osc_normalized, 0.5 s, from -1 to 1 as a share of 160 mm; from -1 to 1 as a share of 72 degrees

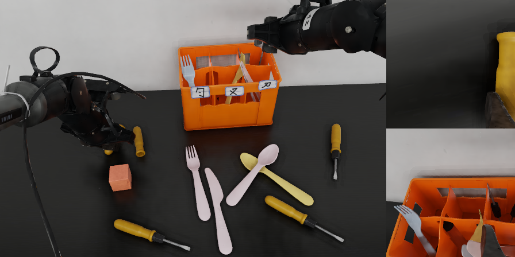R 523 -85 214, 73 32 -60, 21 -94 -25, 32. L 461 228 15, 31 -9 -95, -26 -97 1, 17. Camera 22 38 557, 66 2 -75, -1 -100 -4

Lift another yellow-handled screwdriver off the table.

[-0.640, 0.180, 0.041, 0.195, 0.177, -0.084, 0.01, 0.002, 0.003, 0.012, 0.001, -0.002, -0.010, 0.37]
